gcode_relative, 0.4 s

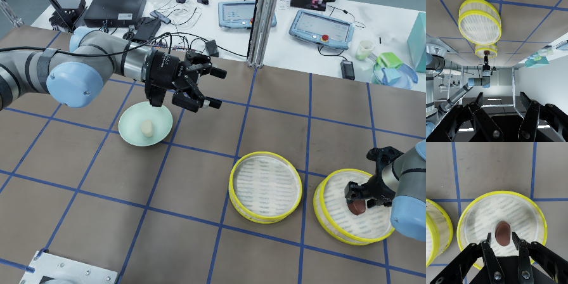R 459 -384 68, 0 0 -100, 1 -100 0, 56. L 538 53 351, 7 -96 -26, 100 7 0, 87. Camera 154 -10 785, 49 11 -87, 23 -97 1

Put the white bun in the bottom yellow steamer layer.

T1 G91 G1 X-0.1 Y0.3 Z19.6 A0.0 B0.0 C0.0 S55.9
T2 G91 G1 X0.0 Y0.0 Z0.0 A0.0 B0.0 C0.0 S87.6
